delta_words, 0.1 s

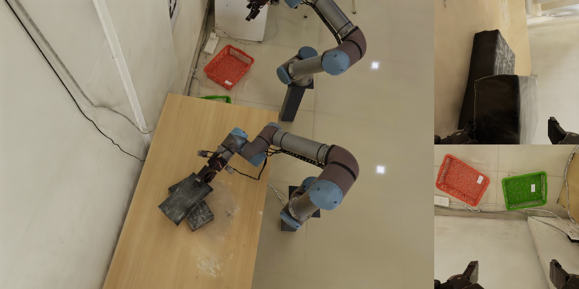R 176 1440 1528, -49 87 4, -11 -1 -99, 88. L -75 1540 574, -63 34 -70, -24 -94 -23, 85. Camera 2343, 1 89 46, 100 -1 0

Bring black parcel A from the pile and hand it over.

L left 3 up 31 away 1 tipnear 3 tipright 2 close 41
